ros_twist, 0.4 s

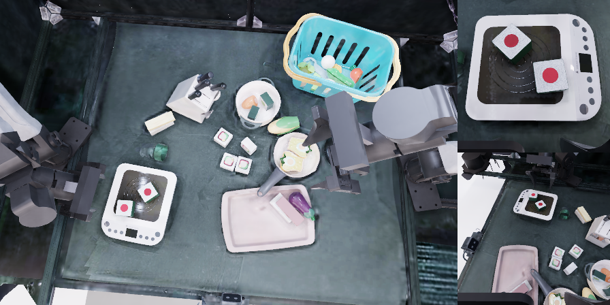R -60 -128 273, -13 73 -67, 99 16 -2, 74. L -98 342 33, -4 -54 -84, -99 15 -5, 74. Camera -188 14 791, 27 1 -96, 5 -100 0

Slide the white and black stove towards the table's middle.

right_twist: {linear: {x: 0.000, y: 0.000, z: 0.000}, angular: {x: 0.00, y: 0.00, z: 0.00}}
right_gripper: {position: 0.074}
left_twist: {linear: {x: -0.004, y: -0.050, z: 0.013}, angular: {x: -0.01, y: 0.00, z: 0.00}}
left_gripper: {position: 0.074}
